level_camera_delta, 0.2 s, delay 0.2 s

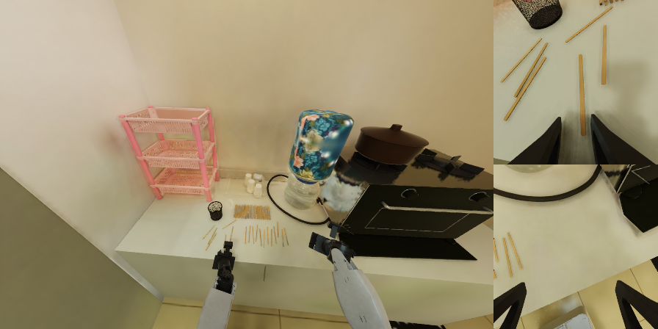R 371 664 327, 25 79 56, 89 3 -45, 89. L -116 838 366, -19 55 82, 96 28 4, 30. Base. Camera 853, 1 56 83, 100 -2 0

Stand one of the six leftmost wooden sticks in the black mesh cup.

R500500500500500500500 L502503500499501501470 B500500500
